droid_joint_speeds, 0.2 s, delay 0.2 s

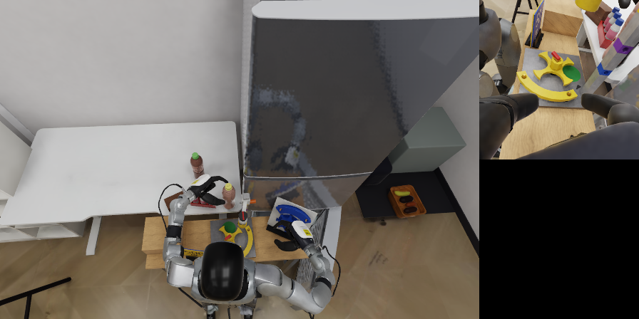R joints 28 -60 0 27 8 -61 14, 218 -212 105, 9 84 -53, 97 6 25, 47, tips -18 92 192, -20 152 199, -18 100 111, -38 101 108, -57 105 101. L joints -22 22 1 15 19 -4 -41, 393 37 152, -6 -91 -41, 100 -8 4, 89, tips 10 72 198, 9 176 200, 12 102 112, 31 108 109, 50 113 101. Camera -126 -32 1278, 53 0 -85, 4 -100 2

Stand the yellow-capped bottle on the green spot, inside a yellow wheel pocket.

[0.00, 0.00, 0.00, 0.00, 0.00, 0.00, 0.00, 0.48, 0.000, 0.000, 0.000, 0.000, 0.000, 0.000, 0.000, 0.000, 0.000, 0.000, 0.000, 0.000, 0.000, 0.000, 0.000, 0.02, -0.06, -0.05, -0.01, 0.05, 0.02, 0.06, 0.06, 0.000, 0.000, 0.000, 0.000, 0.000, 0.000, 0.000, 0.000, 0.000, 0.000, 0.000, 0.000, 0.000, 0.000, 0.000]
